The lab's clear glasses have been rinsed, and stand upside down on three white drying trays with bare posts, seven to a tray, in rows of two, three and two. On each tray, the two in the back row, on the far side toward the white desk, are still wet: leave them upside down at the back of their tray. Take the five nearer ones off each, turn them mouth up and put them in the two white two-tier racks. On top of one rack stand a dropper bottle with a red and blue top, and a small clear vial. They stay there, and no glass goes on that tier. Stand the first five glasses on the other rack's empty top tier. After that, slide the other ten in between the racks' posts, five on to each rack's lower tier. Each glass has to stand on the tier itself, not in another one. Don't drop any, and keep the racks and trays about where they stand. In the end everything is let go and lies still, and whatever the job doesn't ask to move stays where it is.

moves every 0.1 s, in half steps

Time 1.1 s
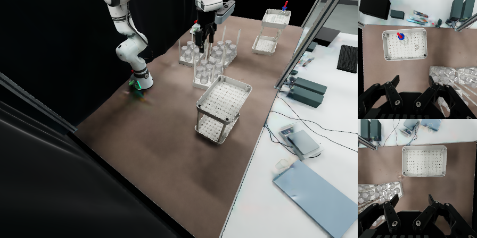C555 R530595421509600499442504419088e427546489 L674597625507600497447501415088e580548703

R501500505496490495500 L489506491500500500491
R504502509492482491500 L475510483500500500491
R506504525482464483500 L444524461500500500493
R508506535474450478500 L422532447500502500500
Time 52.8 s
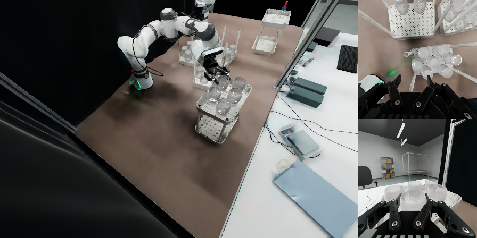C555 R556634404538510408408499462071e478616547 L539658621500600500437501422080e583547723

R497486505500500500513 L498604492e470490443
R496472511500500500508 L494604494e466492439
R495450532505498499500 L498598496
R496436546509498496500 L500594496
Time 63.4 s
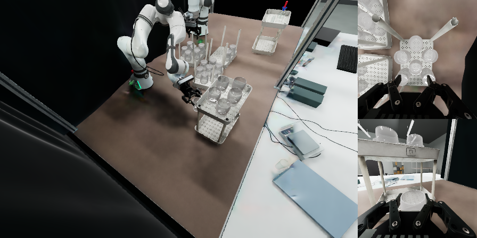C555 R524683410554511417416500446069e472593546 L526669598500600500413500549080e574549693

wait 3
R507500488 L501514498
R514500476 L499528497
R532502449 L499562497
R545504431e547540458 L499584497
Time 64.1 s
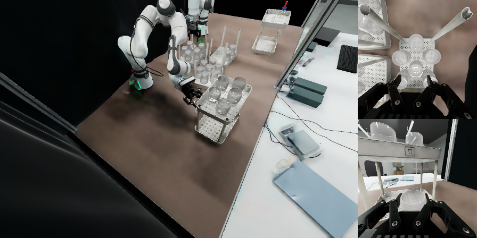C555 R528682404554510416416500446069e475595542 L526677597500600500413500549080e574550689

R552506419e552546451 L498582499
R552508424 L500562496
R548508429 L503538495
R548506426 L497534498
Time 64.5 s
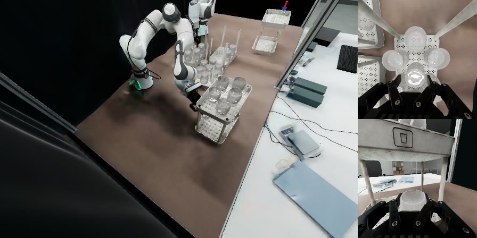C555 R538682389554510416416500446069e484602531 L526689597500600500413500549080e578555681

R548516426 L497520501501500498460
R546526432 L501508498501500498460
R544530436e529550443 L501498498500500500460
R544526436e526550443 L499500502500500500460
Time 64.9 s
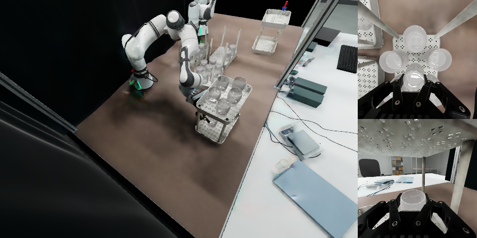C555 R547686375554510416416499446069e490609518 L526690597500600500413500549060e578556679

R544526436 L501488503500500500460
R543526435 L501472503500500500460
R537524436 L502432501500500500460
R537524441 L501402503
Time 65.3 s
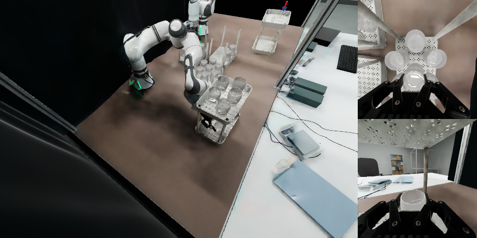C555 R555691362554511416416500446069e493616507 L526682597499600499413500549060e576553684

R525526466 L501378503
R510516487e503524488 L501420505e448470562
R503516499e502520501 L502434504e468482546
R502508501 L500448504
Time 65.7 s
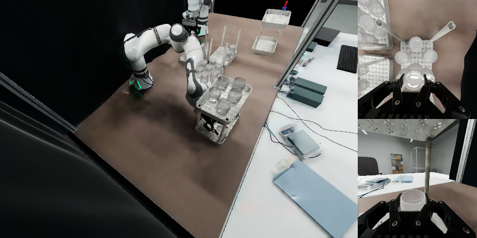C555 R557694360554511417416499446069e494621503 L526665597500600500413500549060e569547696

R500506496 L506402497
R497500494 L508372493501498503490
R500500496500500500514 L524356479497492510490
R501502498500500500512 L540370468496490514490
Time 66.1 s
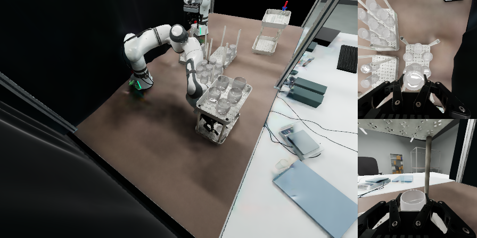C555 R557695359554511417416499446072e494621503 L529641594495600498411496546060e582549701

R491500511500500500512 L559400451494484522490
R484496523500500500507 L571414437494478531490
R464492558 L588442421490474541490e574530497
R450488582 L593462413490472545490
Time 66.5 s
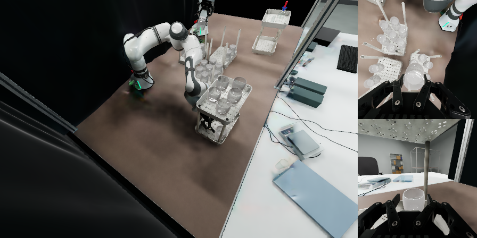C555 R553694366554511416416499446081e493619509 L545625580472596490408477531060e595553702

R435484599 L593482408489470547490
R434482601 L591484407488468549490
R435482596e464482606 L592484406487466550490
R436484594e458488603 L594486407487466550490
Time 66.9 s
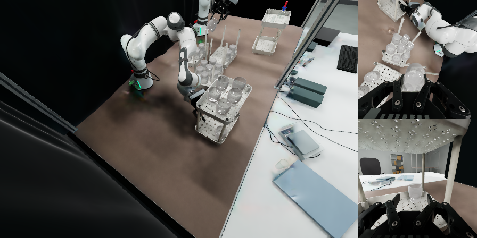C555 R540690386554511416416499446081e487612530 L566623560446579471416446511060e611564699

R439482596499498497500 L594484402487466550490
R443482598 L593482404486466552490
R471466590507496492500 L595482405486466552490
R498456582512496488500 L597484406486464552490
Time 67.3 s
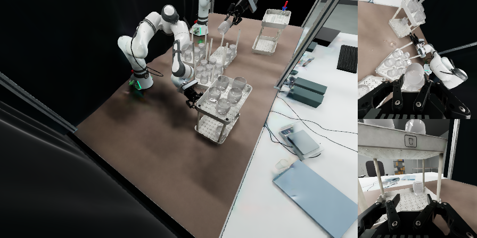C555 R532685405556511418417505444081e476606547 L586620541431551449441419498060e624582694

R537438579519492483500 L596480403485466549490
R554432582523490481500 L596480403486466548490
R567424588528488479500e435410516 L599480402486468548490
R563424587528490479500e432418509 L600482403487468546490
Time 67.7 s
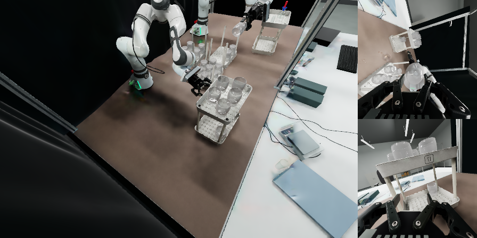C555 R544670423564515424424527441081e464587550 L607618522434522428473404495060e630599685

R569424589529490482500 L595480409489472542490e491570439
R570424587531490483500 L588480412490474538490e480558435
R574422580533490482500 L557480422491480527490
R575422578537488480500 L531488428493486519490
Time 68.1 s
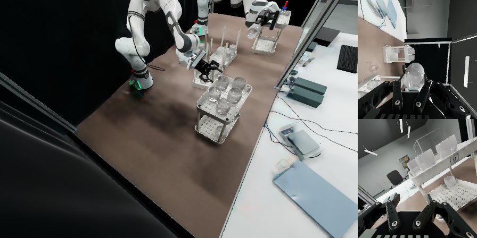C555 R560654441572521434434552445081e451571546 L621616505444503417497400498060e627611673

R577426582540486470500 L502490445497494510490
R577424582543484462500 L495490460
R577430582542486452507 L497494485
R577432586540488447507 L504498498
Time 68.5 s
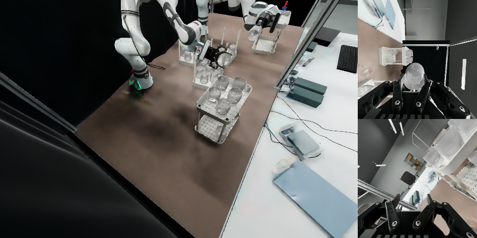C555 R576637458584516447460583462085e443558534 L620615498446501416499400499060e622614666

R576438593538492450506 L507498504
R574440596536494454500e502496489 L502496504
R575436597535498465500 L502496501
R572438595531498471500 L502496501
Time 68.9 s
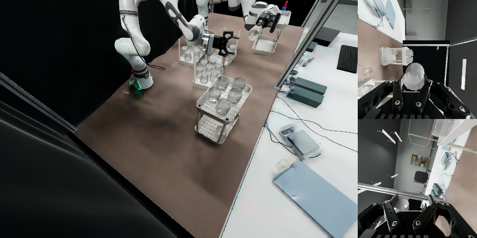C555 R592623478588502453490598485088e443556531 L621615498446501416500400499060e622614666

R564446586527498481500 L502498501
R556456574521496487500
R538474545513498494500
R526482531507498495500e509512517
